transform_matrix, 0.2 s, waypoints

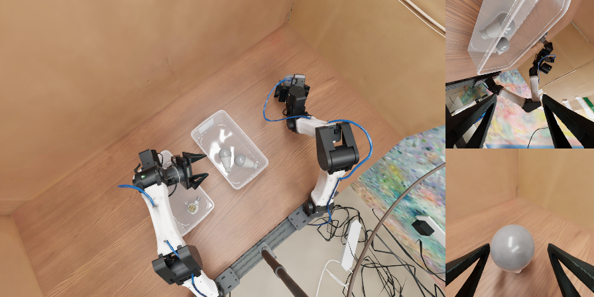R 464 -531 96, 66 -65 -38, -69 -72 3, 92. L 381 -3 220, -22 -88 -42, 68 -45 58, 72. Camera 228 24 1026, 20 -14 -97, -61 -79 -1
right matrix: 0.292 -0.691 0.661 0.464 -0.245 -0.722 -0.647 -0.531 0.925 0.027 -0.380 0.096; gripper: 0.092
left matrix: 0.698 0.681 -0.223 0.381 0.153 -0.446 -0.882 -0.003 -0.700 0.581 -0.416 0.220; gripper: 0.072

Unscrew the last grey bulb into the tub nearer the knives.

right matrix: 0.274 -0.678 0.682 0.474 -0.242 -0.735 -0.633 -0.531 0.931 0.008 -0.366 0.104; gripper: 0.093
left matrix: 0.698 0.681 -0.222 0.381 0.154 -0.446 -0.882 -0.003 -0.699 0.581 -0.416 0.220; gripper: 0.073
